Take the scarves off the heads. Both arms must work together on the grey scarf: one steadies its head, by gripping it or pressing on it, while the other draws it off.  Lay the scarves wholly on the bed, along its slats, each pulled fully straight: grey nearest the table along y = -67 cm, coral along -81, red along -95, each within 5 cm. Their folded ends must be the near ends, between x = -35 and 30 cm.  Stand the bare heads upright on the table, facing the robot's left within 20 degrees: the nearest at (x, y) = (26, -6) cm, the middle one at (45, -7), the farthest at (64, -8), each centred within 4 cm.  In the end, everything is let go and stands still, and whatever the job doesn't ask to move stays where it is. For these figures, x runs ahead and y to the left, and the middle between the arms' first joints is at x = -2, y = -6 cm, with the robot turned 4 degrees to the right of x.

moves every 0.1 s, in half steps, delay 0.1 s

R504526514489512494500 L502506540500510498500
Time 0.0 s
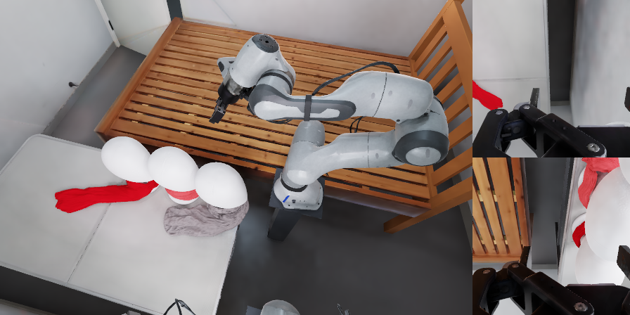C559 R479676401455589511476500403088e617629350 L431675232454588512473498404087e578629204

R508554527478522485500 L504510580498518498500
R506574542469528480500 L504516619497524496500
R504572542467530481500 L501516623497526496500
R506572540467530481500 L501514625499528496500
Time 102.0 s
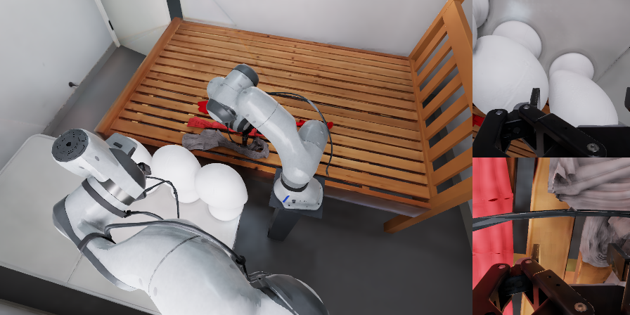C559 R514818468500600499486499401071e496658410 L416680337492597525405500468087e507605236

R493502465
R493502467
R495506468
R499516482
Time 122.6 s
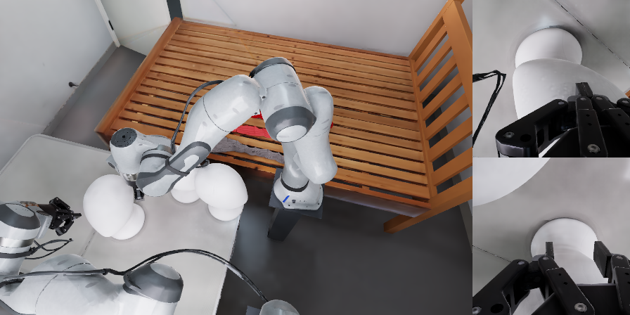C559 R407724346485599493532498405045e525612358 L360715321521593531455481587000e452647245

R504474528491454479500 L566442492490456473500
R506466538489454479500 L573452499490456475500
R510456551487456482500 L589466511490456477500
R514452554485456484500 L596478518490456477500
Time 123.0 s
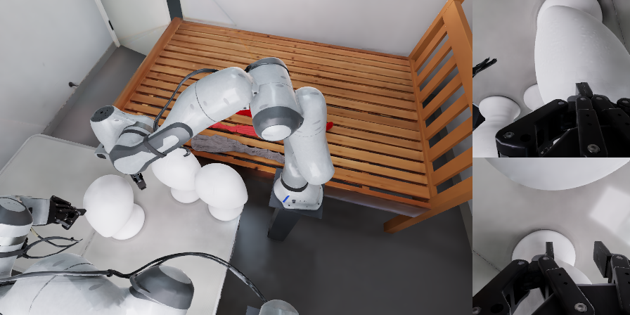C559 R408718354503599484561485422045e520614361 L374701320528591531426500568000e460634242

R519448562483454484500 L605502527490454477500
R521444570481454485500 L608510530491454479500
R521448574481456485500 L617518535489454481500
R523456571481456485500 L621524536489454479500
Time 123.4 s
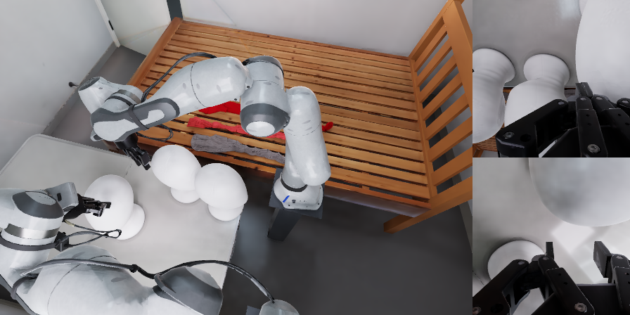C559 R413705370523594475582468454045e513618367 L399701326533588534408521534000e475619240

R523480569483456482500 L623534540489458479500
R523496571485456482500 L621538538489460479500
R523522571487454482500 L617544539489462481500
R523536569487454482500 L615546539491466481500
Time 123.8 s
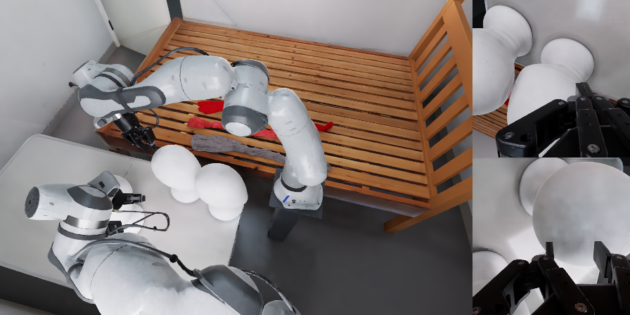C559 R419705384542587475588454488045e503627373 L425708335536586537408538503000e488612240

R524556567489454481500 L615552539491468481500
R523568569489454481500 L613552539491468481500
R523570561491458481500 L603548537491470483500
R523568555491462483500 L592546535492472485500
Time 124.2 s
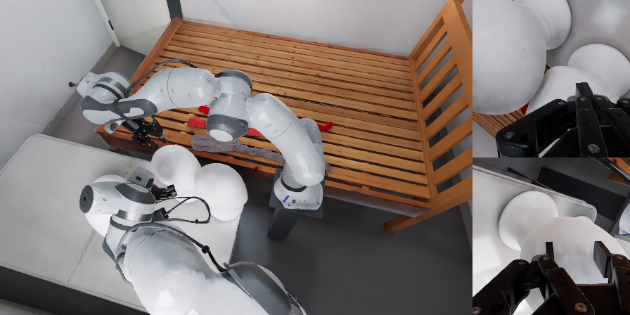C559 R423717397559579483581444518045e494638377 L446718343540583539415549482000e495610241

R519554521497478490500 L545544530497484492500
R517542491499492496500 L506546527500494498500
R509514482 L486528516
R505502495 L493510505
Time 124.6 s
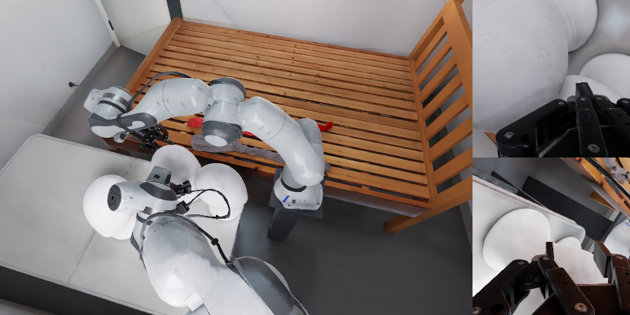C559 R427728400566575489574440531045e490645377 L454727349541582540420553473000e494610244

R501496506 L500494498
R501498504 L501496496
L501502496
Re503496508
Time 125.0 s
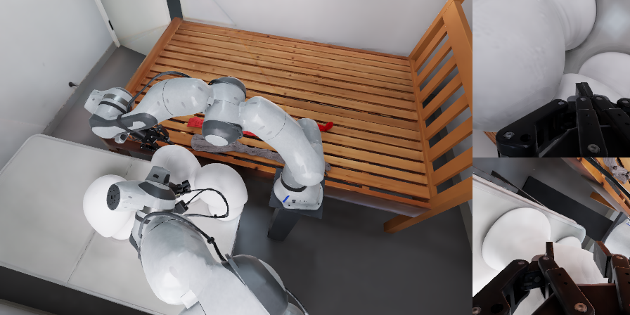C559 R427728399565575489574440531045e490644377 L454727349541582540420553472000e493611245

Re503496508
hold
hold
hold
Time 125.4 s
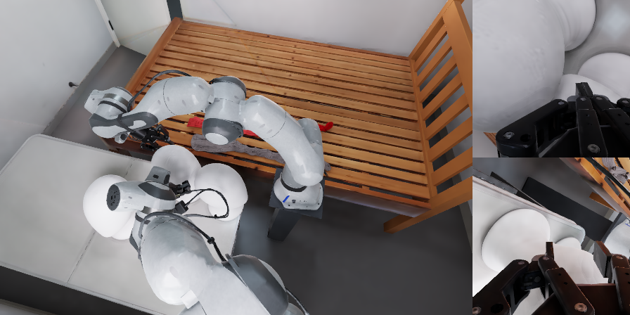C559 R427728400566575489574440530045e490644378 L454727349541582540420553472000e493611245

hold
hold
hold
hold
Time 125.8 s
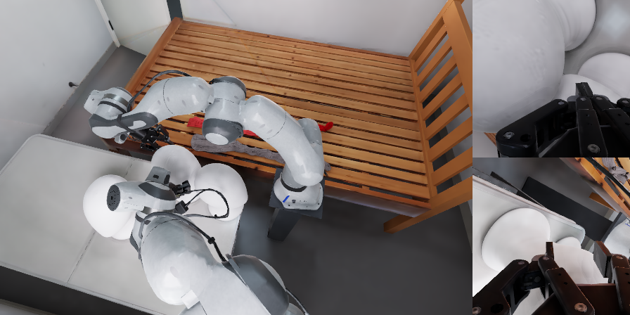C559 R427728400566575489574440530045e491644378 L454727349541582540420553472000e493611245

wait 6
R508500489 L492502513
R515500478 L486502526
R516500473 L482502531
R513500478502502502500 L484502525
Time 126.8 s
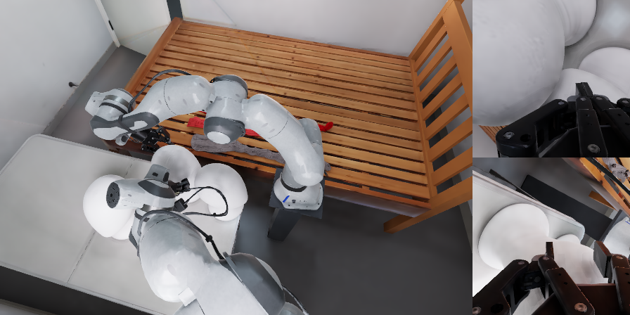C559 R429728397566574489573439530045e492641377 L452727352540582541420553473000e492612246

R510502484 L488500516
R509502482 L487500520
R507496481 L489494520
R507492479 L489488518
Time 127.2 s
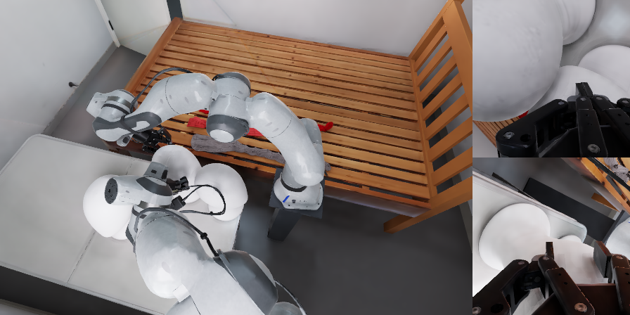C559 R430728397564576491575440529045e494638376 L452727353542582539420554473000e490613247

R502486473 L482484513
R497480466 L477478506
R494482460495504497500 L471478498503500504500
R491488457495506495500 L469482493503502504500
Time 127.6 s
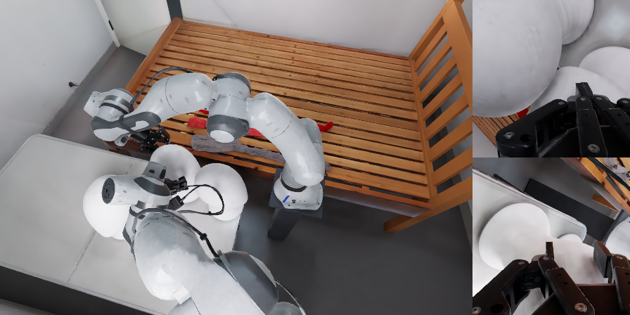C559 R428725395564577491575441528045e494638376 L450725351542582539420553473000e490613246

R496496458495512495500 L460488490501510508500
R495498456495518497500 L455492485500516510500
R501498455495524497500 L449494481500520514500
R501496455495528497500 L449496481500524516500
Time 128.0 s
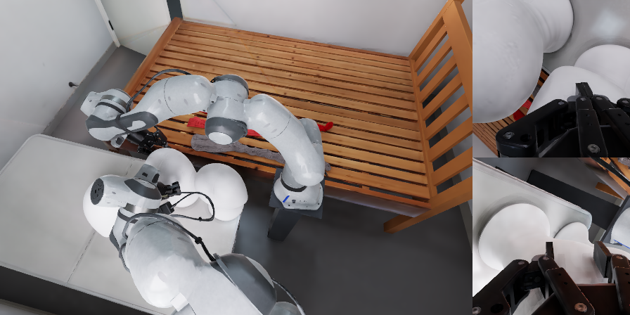C559 R426725391563576485577440522045e493639376 L444724345541585534415548481000e489613245

R507496450494532499500 L448496478501528518500
R508496448496536499500 L446494476501532518500
R512496444496542501500 L442494476503536520500
R513500441496542501500 L444496476504540524500
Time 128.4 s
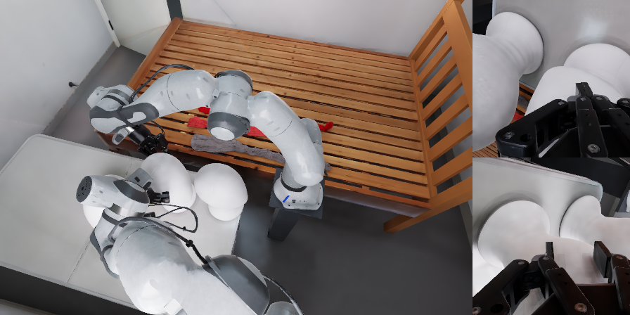C559 R427724384557575468580440500045e497634377 L432724335535591523406535506000e487613244

R517500439496544501500 L444496478506542525500
R518498435496546501500 L448496478508544525500
R517498429496548501500 L448496480512546525500
R519500426496550501500 L453496481512546525500
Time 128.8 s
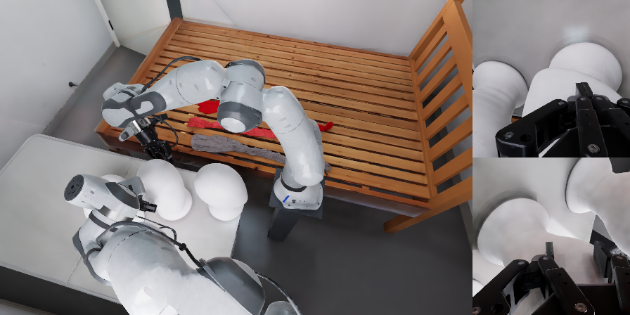C559 R431724375546575452576439477045e505626376 L422724329525595517408518535000e486614243

R519500426498548502500 L459498484513544522500
R517502427499546504500 L465500481515544520500
R515502425498544502500 L469502480517542518500
R511502427498544502500 L473502482517540516500
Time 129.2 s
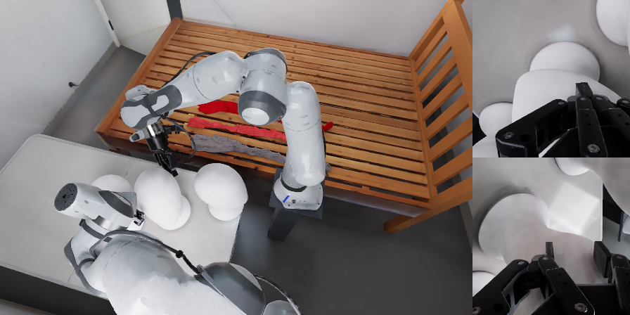C559 R436724362527575440564439454045e518615373 L412724323515597520424499565000e487613241

R510502434500538502500 L481500483516536512500
R508500434501536504500 L485500484516534510500
R507500438498530502500 L489500483515530508500
R506500445498528502500 L495500483513524506500
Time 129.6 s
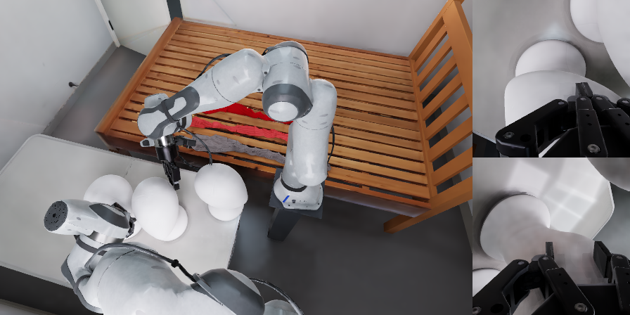C559 R440724349510575435550440438045e531609370 L406724318512596527445484582000e487612238

R501500451500520502500 L501500482509516503500
R497498456500514502500 L503500479506512501500
R497500464498506502500 L507502479504506499500
R494502471 L509506478
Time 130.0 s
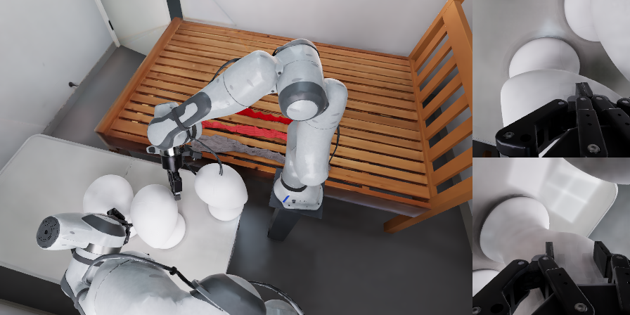C559 R442725340502575434542440432045e537606369 L404724313512594531455477586000e488611236

R494504477 L509508482
R494506477 L508510487
R492508485 L507512495
R493508493 L508512501
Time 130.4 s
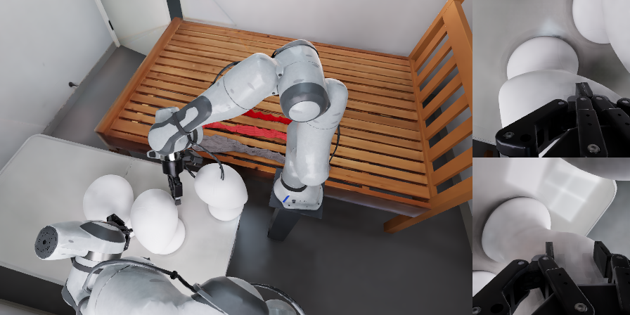C559 R442726336502575434543440433045e538606368 L405725309512594531455477586000e489610235

R491506497 L507508505
R490504498 L507508505
R490502500 L507508505
R490502500 L507506505
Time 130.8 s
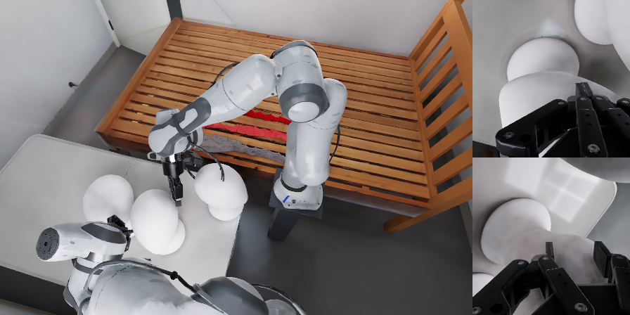C559 R442727335502575434543440433045e537606368 L405726309512594531455477586000e489610235

R490502500 L507504505
R490500500 L507504505
R490500500 L507504505
R490500500 L507504505
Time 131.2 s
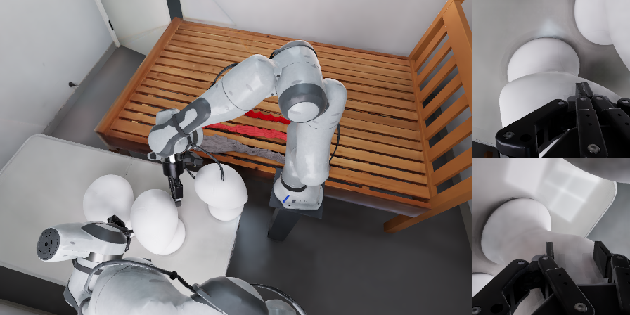C559 R442727336502575434543440433045e537606367 L405726309512594531455477586000e489610235

R490500500 L507504505
R491500497 L507504505
R491500497 L507504505
R491500497 L507504505
R491500497 L507504505
R491500497 L507504505
R491500497 L507504505
R491500497 L507504505
R491498495500502500500 L507502507
R491498495 L505502509500502498500
R493496491502506498500 L504500514500504498500
R495496491502506498500 L505500517500506498500
R496496488502506500500 L505500521500506498500
R500494488500506500500 L506500523500506498500
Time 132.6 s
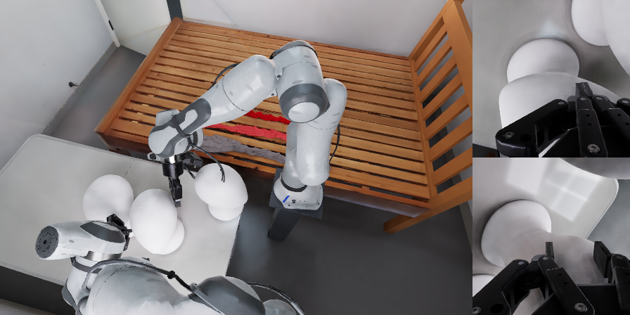C559 R442727335501576435540440431045e537606367 L404726310512594531457477587000e488611235

R500494486500506500500 L504500526500506498500
R502494484500506500500 L504502524499506496500
R499494482500506498500 L504502524501506496500
R497494482500506500500 L505502521501506496500
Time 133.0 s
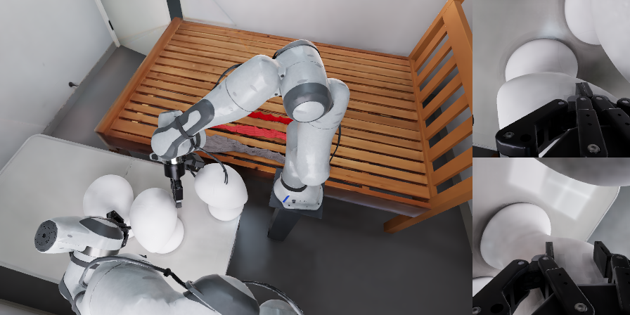C559 R444727334499576436535440428045e539606367 L402726313513594530461477589000e485612236

R494496487 L507502519
R494496489 L511504517
R495494491 L510504513
R493494491 L512502510
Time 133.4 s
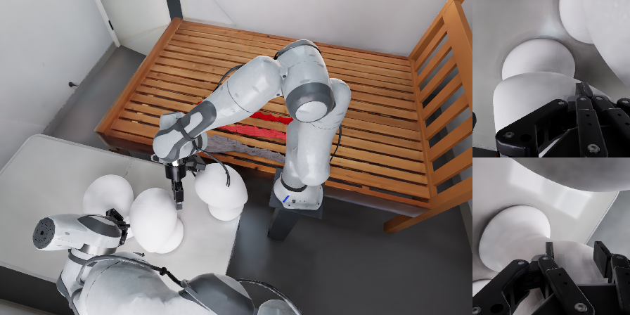C559 R444728333499577436534440428045e540606367 L402726314513594531462476589000e484613236

R493494491 L512502510
R493494491 L512502510
R493494491 L512502510
R493494491 L512502510
R493494491 L512502510
R493494491 L512502510
R493494491 L512502510
R493494491 L512502510
R493494491 L512502510
R493494491 L512502510
R493494491 L512502510
R509490505500490498500 L494498489499498496500
R525486516501478496500 L477494469499496494500
R525480535499464494500 L499466452498478486500
R519482546495458495500 L528444447496460476500
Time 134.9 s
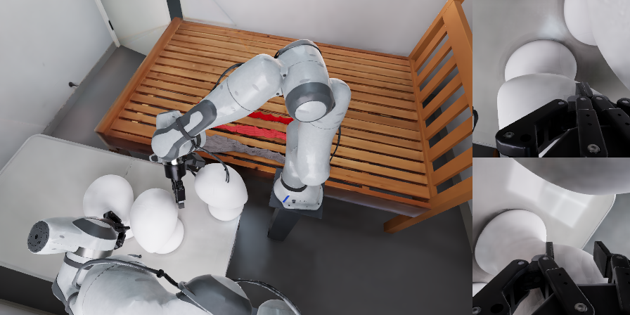C559 R446726334506577437542440432045e539606367 L400725310516594531457478588000e485613235

R507484545493456495500 L560430453496456474500
R504484542493454495500 L558436455496456476500
R506480540495454495500 L560452458497454478500
R506476540495456495500 L570458465495452479500
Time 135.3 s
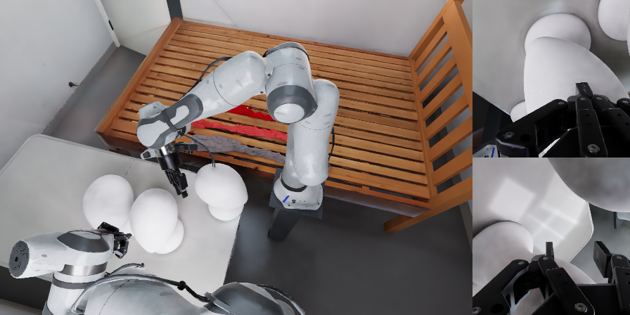C559 R448723343529574439560437451045e530609369 L411712301522591535428491569000e498607232

R510476539497456496500 L587468477493450483500
R514478538499456496500 L594476480492452485500
R516476536503456495500 L603488488490450487500
R517476534503454495500 L607494496488450490500
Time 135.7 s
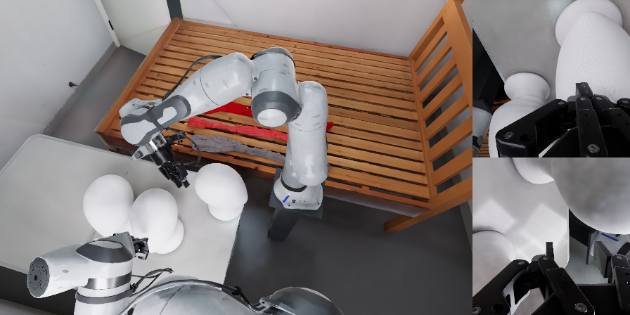C559 R450718350548572450571435474045e522613369 L429706297521590538408505538000e520604230

R517476532505454495500 L614502505489450492500
R519476533505456495500 L617506511488450490500
R520482535504456497500 L619512524490452489500
R520488539504456497500 L619516535490454489500
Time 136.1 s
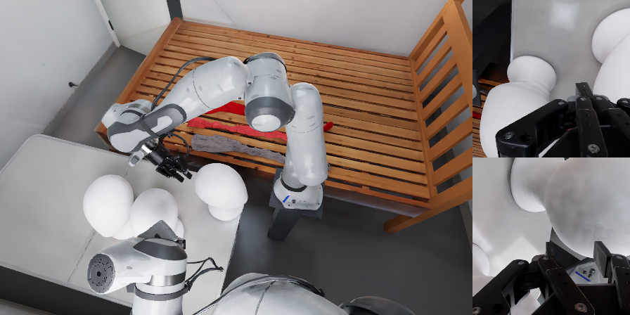C559 R453713357564573474575434500045e518615367 L457706299515592538402517497000e549609226

R520500541501456496500 L616524547492458489500
R520506541499456496500 L612528556495460491500
R519516546497456494500 L605532565497464490500
R519520548497456494500 L602536570497466490500
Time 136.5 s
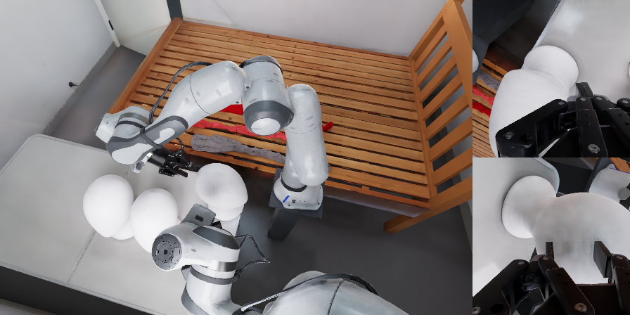C559 R456714363570571492571433522045e516616365 L479711309512592537407524471000e565616220

R519530548495458495500 L600536572498468490500
R520534550493458495500 L598536574499470492500
R523536543493462497500 L589536569499472492500
R523536535495466497500 L579536569499474492500
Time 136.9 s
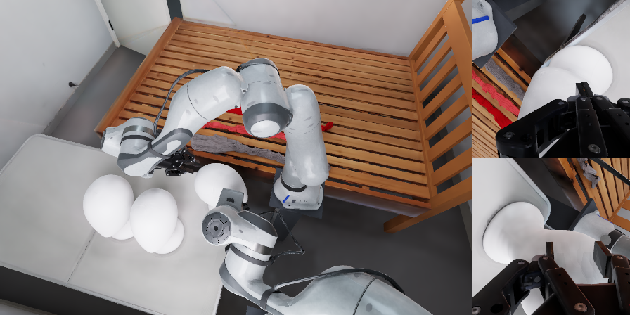C559 R459721372571569511558433546045e515617364 L501719323510592539418530451000e570619217

R524534513500482498500 L532540552499486494500
R524532498 L495544535
R514516496 L478528515e479484546
R506502501 L494508511e499500518
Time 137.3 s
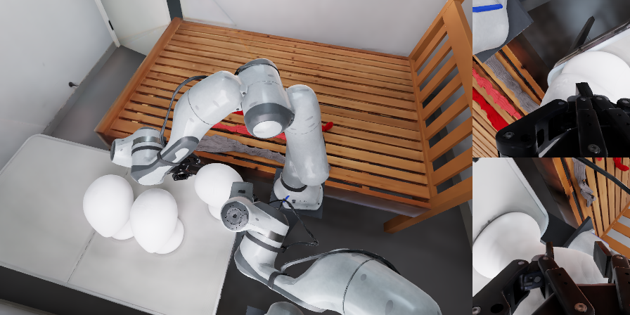C559 R464729373570569518552433553045e516616364 L506728332511591539424533443000e566617222

R503494504 L505496503
R505494505
R507496505
R505496505
